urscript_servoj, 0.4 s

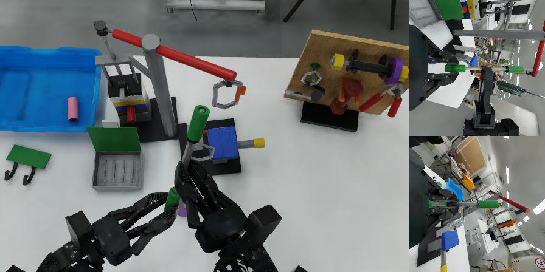R joints 8 -26 53 -103 -34 -17 -18, 367 54 272, 84 51 -18, 39 -80 -45, 15. L joints 18 38 -29 -91 30 -19 -26, 315 89 180, 57 -78 -26, -74 -63 24, 26. Camera 171 15 1012, 33 0 -94, 1 -100 0
servoj([0.1325, -0.4497, 0.9262, -1.7964, -0.5978, -0.2912, -0.3113]) # right
rq_move(218) # right
servoj([0.3156, 0.6571, -0.5010, -1.5813, 0.5152, -0.3241, -0.4585]) # left
rq_move(190) # left

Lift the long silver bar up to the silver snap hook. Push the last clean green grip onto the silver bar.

servoj([0.1325, -0.4497, 0.9262, -1.7965, -0.5978, -0.2900, -0.3111]) # right
rq_move(255) # right
servoj([0.3150, 0.6744, -0.4955, -1.6333, 0.5259, -0.2879, -0.4419]) # left
rq_move(222) # left
